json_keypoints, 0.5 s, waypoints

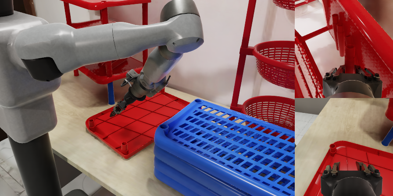R 350 -50 95, -13 65 -75, 96 26 5, 49. L 604 426 206, 81 -50 -30, 1 53 -85, 28. Camera -289 -820 713, 65 58 -48, 67 -75 0
{"right": {"points": [366.2, -127.6, 185.2, 317.1, -58.7, 93.4, 383.3, -40.9, 97.0]}, "left": {"points": [506.9, 485.7, 242.5, 604.7, 438.8, 185.8, 604.2, 413.3, 226.4]}}

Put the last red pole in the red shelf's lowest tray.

{"right": {"points": [328.0, -96.2, 157.1, 258.5, -30.1, 76.9, 321.8, -0.5, 77.0]}, "left": {"points": [550.8, 512.8, 225.4, 642.0, 461.7, 165.7, 645.7, 452.1, 182.9]}}
